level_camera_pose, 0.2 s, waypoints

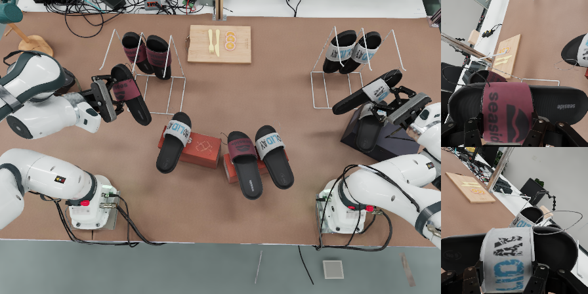R 597 829 497, -32 39 86, 66 -56 50, 62. L -342 788 482, 44 61 66, 19 66 -73, 63. Camera 1108, 0 95 33, 100 -1 0
R649707374468539586566444550062 L414697371544561566519566427063

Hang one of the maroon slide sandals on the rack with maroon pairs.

R644720373461547579563451560022 L407715366538569562515561422024
